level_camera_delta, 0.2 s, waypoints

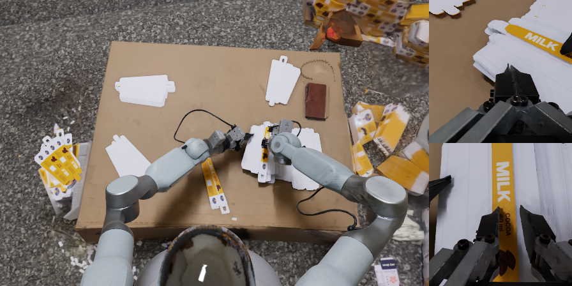R 240 1343 503, -3 92 38, 98 11 -18, 20. L 179 1351 546, 78 47 42, 47 0 -88, 0. Camera 1389, 1 94 35, 100 -1 0

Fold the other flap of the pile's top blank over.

R500502498500499500499 L499502499500500501500
